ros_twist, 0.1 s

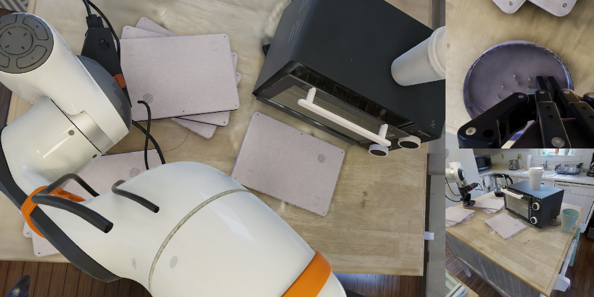R 596 318 15, 1 0 -100, -96 -28 -1, 8. Camera 454 202 735, 7 -26 -96, -3 -97 26

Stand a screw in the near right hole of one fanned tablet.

twist: {linear: {x: -0.002, y: -0.003, z: 0.002}, angular: {x: 0.00, y: 0.00, z: 0.00}}
gripper: {position: 0.000}
